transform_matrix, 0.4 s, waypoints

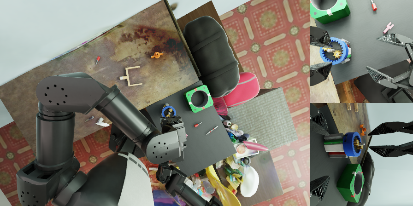R 295 -56 78, 85 46 -25, 48 -88 0, 85. L 352 20 158, -1 -1 -100, -75 66 0, 30. Camera 416 173 819, -8 -7 -99, 66 -75 0
right matrix: 0.222 0.477 0.851 0.295 0.115 -0.879 0.463 -0.056 0.968 -0.005 -0.250 0.078; gripper: 0.085
left matrix: -0.656 -0.755 -0.013 0.352 -0.755 0.656 -0.008 0.020 0.015 0.005 -1.000 0.158; gripper: 0.030

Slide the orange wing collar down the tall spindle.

right matrix: 0.222 0.476 0.851 0.295 0.116 -0.879 0.462 -0.056 0.968 -0.004 -0.250 0.078
left matrix: -0.656 -0.754 -0.013 0.353 -0.754 0.657 -0.009 0.020 0.015 0.004 -1.000 0.182; gripper: 0.037
